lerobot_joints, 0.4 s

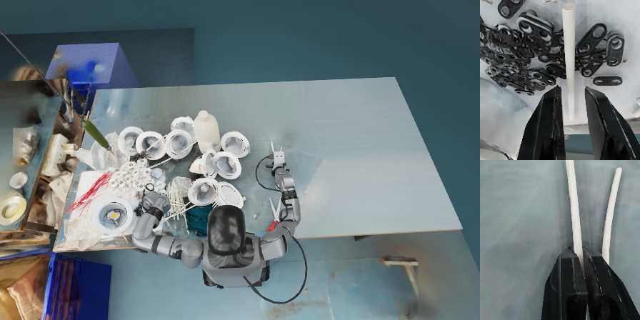R joints -49 -36 6 20 48 57 -12, 432 -220 11, 75 2 -67, 1 -100 -1, 5. L joints 107 120 99 -9 -10 80 -62, 184 381 25, -13 38 -91, -60 -76 -24, 17. Camera -129 -23 1151, 46 -2 -89, -4 -100 0
{"right_j1.pos": -49.4, "right_j2.pos": -35.9, "right_j3.pos": 5.9, "right_j4.pos": 20.4, "right_j5.pos": 47.7, "right_j6.pos": 57.5, "right_j7.pos": -11.7, "right_grip.pos": 6, "left_j1.pos": 106.9, "left_j2.pos": 120.2, "left_j3.pos": 99.3, "left_j4.pos": -8.8, "left_j5.pos": -10.5, "left_j6.pos": 80.5, "left_j7.pos": -61.8, "left_grip.pos": 21}

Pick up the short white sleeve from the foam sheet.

{"right_j1.pos": -49.4, "right_j2.pos": -35.9, "right_j3.pos": 5.9, "right_j4.pos": 20.4, "right_j5.pos": 47.7, "right_j6.pos": 57.5, "right_j7.pos": -11.7, "right_grip.pos": 0, "left_j1.pos": 108.6, "left_j2.pos": 120.7, "left_j3.pos": 100.9, "left_j4.pos": -8.1, "left_j5.pos": -12.5, "left_j6.pos": 80.9, "left_j7.pos": -59.4, "left_grip.pos": 19}
